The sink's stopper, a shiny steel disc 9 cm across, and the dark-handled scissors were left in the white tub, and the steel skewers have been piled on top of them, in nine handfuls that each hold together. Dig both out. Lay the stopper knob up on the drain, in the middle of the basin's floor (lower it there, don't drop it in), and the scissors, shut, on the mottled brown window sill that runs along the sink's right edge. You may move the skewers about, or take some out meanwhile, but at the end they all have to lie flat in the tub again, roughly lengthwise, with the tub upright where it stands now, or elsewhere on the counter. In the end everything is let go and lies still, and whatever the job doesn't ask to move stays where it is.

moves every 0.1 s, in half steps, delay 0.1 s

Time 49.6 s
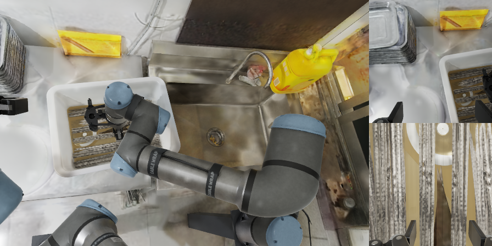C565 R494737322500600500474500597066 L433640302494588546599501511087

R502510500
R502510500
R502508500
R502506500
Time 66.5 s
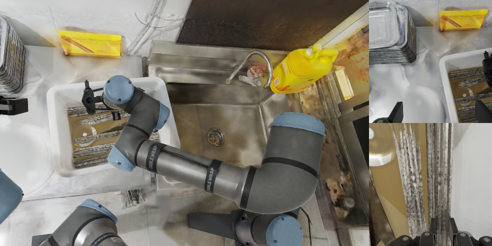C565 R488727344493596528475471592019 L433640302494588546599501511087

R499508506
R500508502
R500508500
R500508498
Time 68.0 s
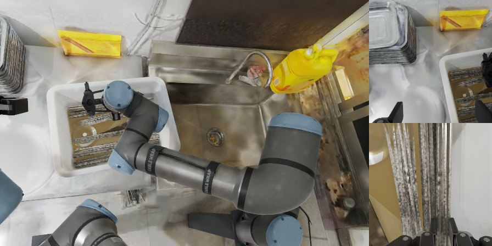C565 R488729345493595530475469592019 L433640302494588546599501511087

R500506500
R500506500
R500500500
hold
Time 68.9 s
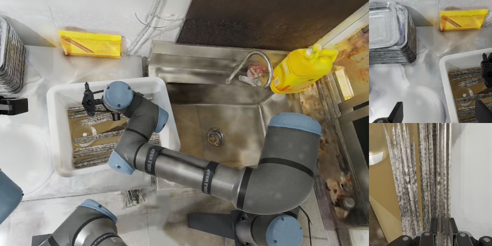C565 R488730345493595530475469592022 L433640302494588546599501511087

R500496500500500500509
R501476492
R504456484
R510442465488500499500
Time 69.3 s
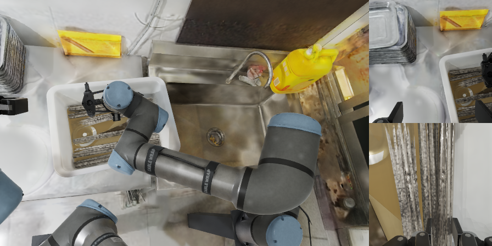C565 R488729344493595530475469592028 L433640302494588546599501511087

R515434449478500496500
R521436436469500493500
R524438428463500490500
R520454444471502493500
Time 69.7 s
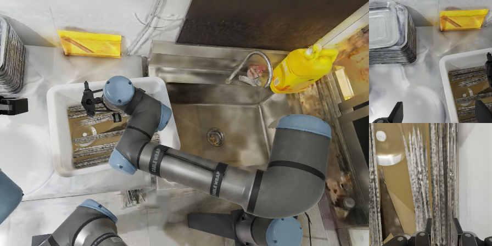C565 R489721338495598521474478594028 L433640302494588546599501511087

R514468461480502496500
R508482479488502497500
R505490490
R502494496
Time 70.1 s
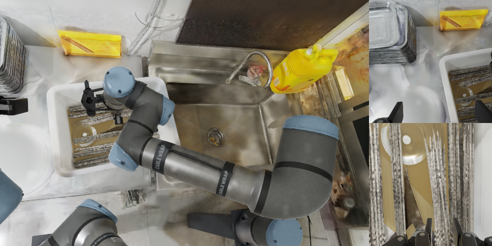C565 R491718333497599513474487596028 L433640302494588546599501511087

R502496498
hold
hold
hold
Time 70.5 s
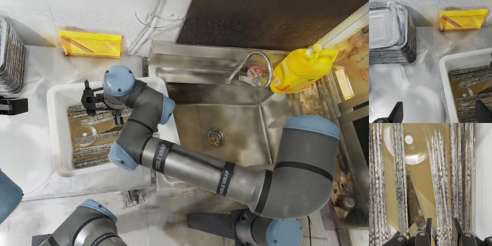C565 R491717333498599512474488596028 L433640302494588546599501511087

R507530473494500499500
R525586416480500496500
R536614385473500493500
R531600397477500494500
R524574424482500496500
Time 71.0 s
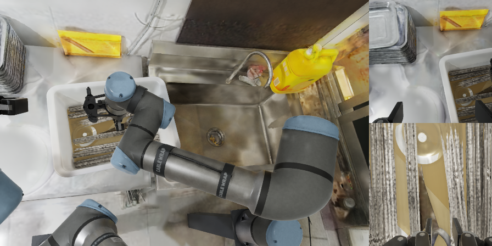C565 R494726324499600505474495597028 L433640302494588546599501511087

R515546455490500497500
R508526477494500497500
R503516488
R501512494
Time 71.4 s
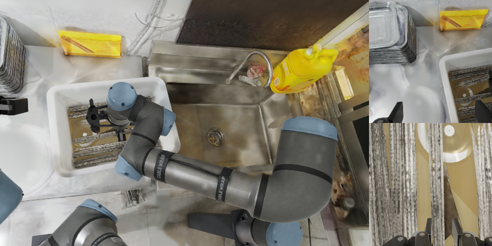C565 R496731319500600501475499597028 L433640302494588546599501511087

R500508496
R500506498
hold
hold
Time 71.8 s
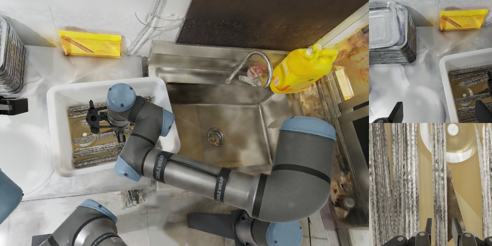C565 R496732318501600500474500597028 L433640302494588546599501511087

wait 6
R500502500
R500506500500498502500
R500510500
R502514498
R502512498
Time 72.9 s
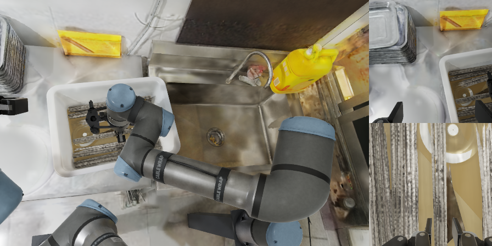C565 R495732319500600500474500597028 L433640302494588546599501511087

R502514498500498500500
R502514498
R502514498
R502514498
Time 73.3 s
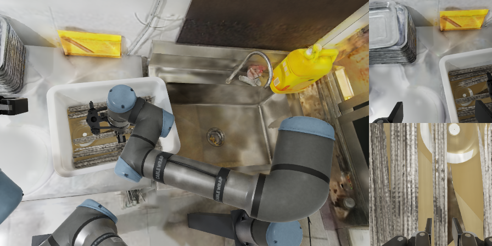C565 R496733318500600500473500596028 L433640302494588546599501511087

R502514498
R502514496500498498500
R502512496
R502512496
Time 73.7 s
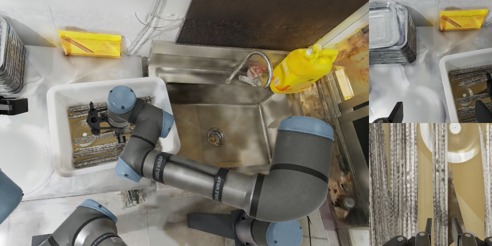C565 R496734318500600500473500596028 L433640302494588546599501511087

R502512498
R502512498
R502512498
R502512498
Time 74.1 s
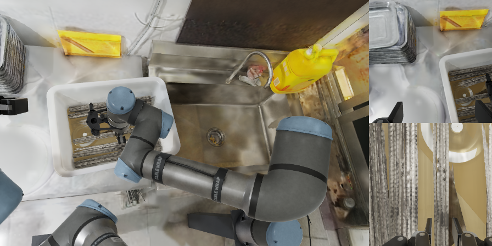C565 R496735318500600501473500596028 L433640302494588546599501511087

R500514498
R500514498
R500514498
R502510498
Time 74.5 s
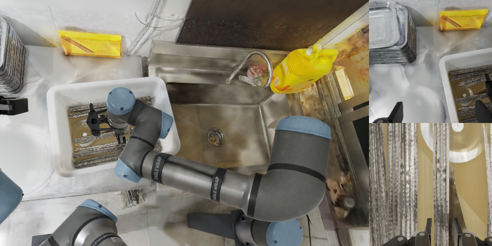C565 R496737318500600501472500596028 L433640302494588546599501511087

R502508498
R502506498
R502506498
R502504498
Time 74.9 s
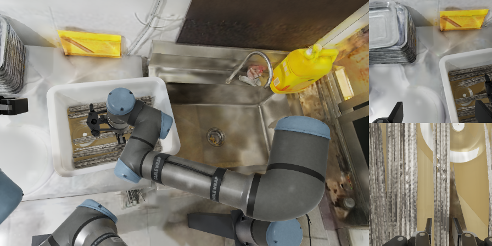C565 R496737318500600501472500596028 L433640302494588546599501511087

hold
hold
R500500500500500500471
R498500500500500500471
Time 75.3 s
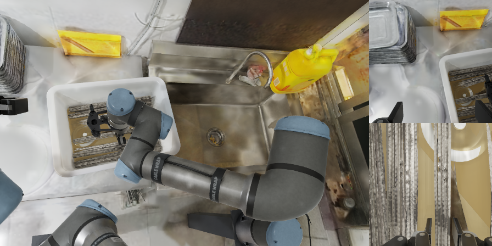C565 R496737318501600500472500596028 L433640302494588546599501511087

R498498500500500502471
hold
R498498500500500502480
R500498500500500500480
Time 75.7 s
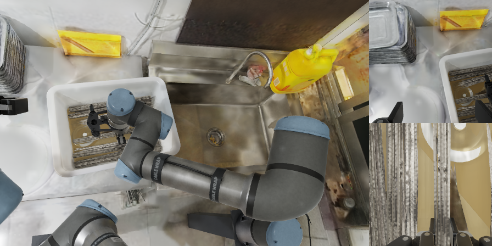C565 R496738318500600500472500596019 L433640302494588546599501511087

R500482500500500500480
R502466500
R502450500
R500438500
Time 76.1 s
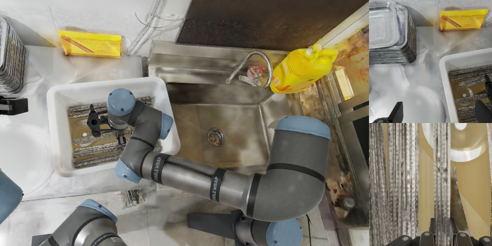C565 R496735318501600500472500596019 L433640302494588546599501511087

R504432482
R508430465
R508444465
R507460473
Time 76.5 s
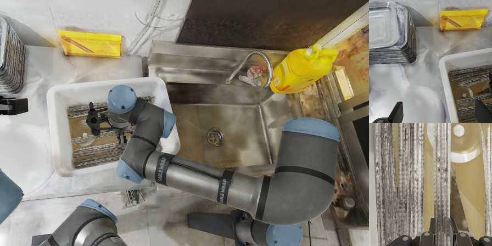C565 R496728316500600500472500596019 L433640302494588546599501511087

R506476483
R503486490
R500492496
R500494498
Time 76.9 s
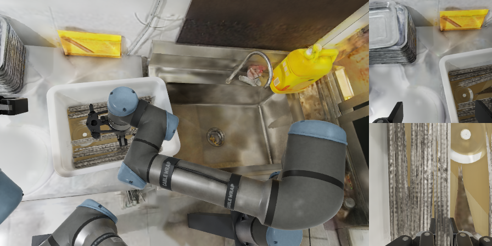C565 R497726314500600500472500596019 L433640302494588546599501511087

R500496500
hold
hold
hold
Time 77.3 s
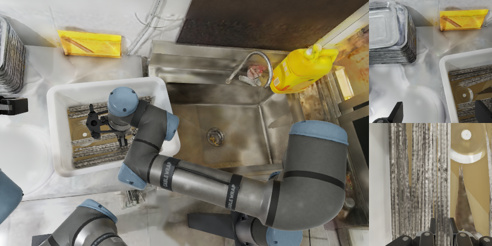C565 R497725313501600499472501596019 L433640302494588546599501511087

hold
R504510476488502497490
R515522431465504490490
R519528410453504487490
R518526419459504488490
R514518443471502491490
R507512467482502496490
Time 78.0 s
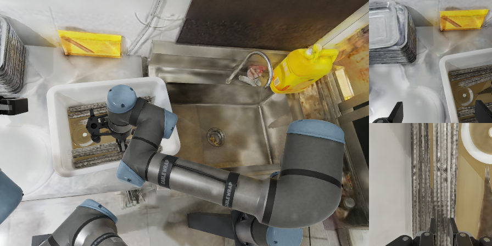C565 R499728304505599484474517595019 L433640302494588546599501511087

R506508485490500497490
R503506492
R502506496
R500504498
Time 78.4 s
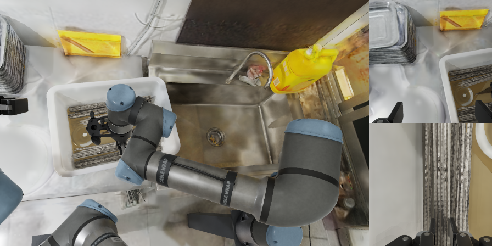C565 R500728302506598480474521594019 L433640302494588546599501511087

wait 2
R500502502
R500504502
R500504502
R500506502
R500508502
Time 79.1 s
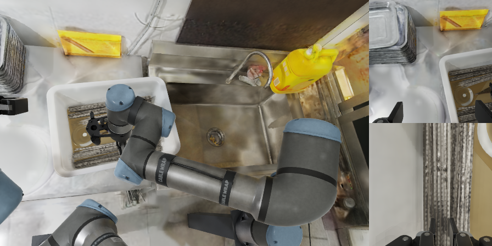C565 R500729302506598480474521594019 L433640302494588546599501511087

R502508500
R502508500
R502508500
R502508500
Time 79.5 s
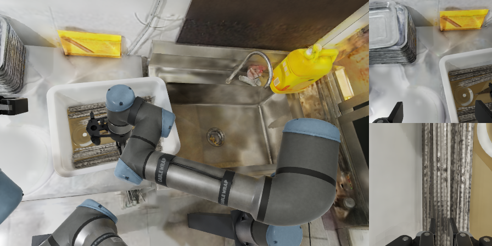C565 R500730302506598480474521594019 L433640302494588546599501511087

R500508500
R500508500
R500508500
R502510500
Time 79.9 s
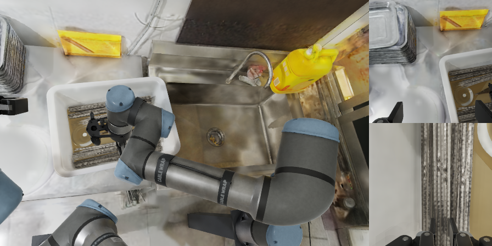C565 R499731302506598480474521594019 L433640302494588546599501511087

R502508500
R502508500
R502508500
R502508500
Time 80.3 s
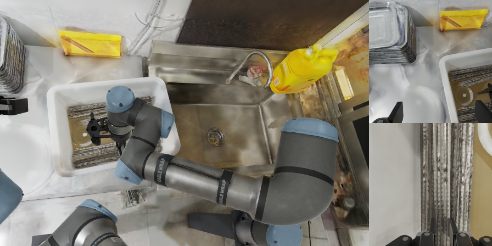C565 R500732302506598480474521594019 L433640302494588546599501511087

R500510500
R500510500
R500510500
R502508500
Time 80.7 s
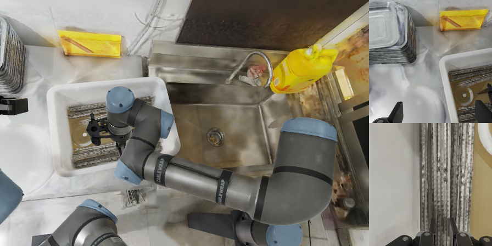C565 R499733302506598480474521594019 L433640302494588546599501511087

R502508500
R502508500
R502508500
R502508500
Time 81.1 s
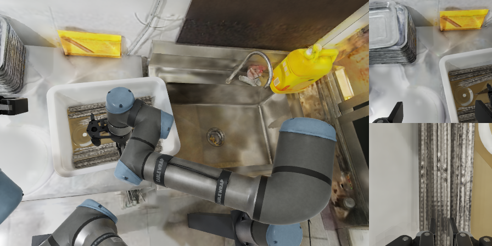C565 R500734302506598480474521594019 L433640302494588546599501511087

R500500500
R500500500
hold
hold
R500498500500500500514
